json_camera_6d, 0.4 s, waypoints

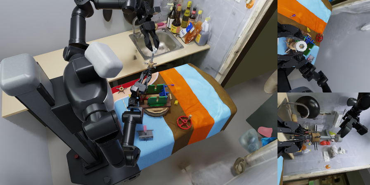R 70 -148 1169, 44 -86 26, 89 38 -23, 11. L 96 -269 1065, 30 95 10, -80 31 -50, 34. Camera 1146, 0 -57 -82
{"right": {"position": [0.070, -0.148, 1.169], "rotation": [-0.098, -0.337, -0.937, 0.894, 0.383, -0.231], "gripper": 0.011}, "left": {"position": [0.096, -0.269, 1.065], "rotation": [0.509, -0.074, -0.857, -0.805, 0.312, -0.505], "gripper": 0.034}}

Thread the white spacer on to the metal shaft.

{"right": {"position": [0.070, -0.147, 1.169], "rotation": [-0.098, -0.337, -0.936, 0.894, 0.383, -0.231], "gripper": 0.000}, "left": {"position": [0.094, -0.261, 1.072], "rotation": [0.509, -0.076, -0.858, -0.805, 0.310, -0.505], "gripper": 0.000}}
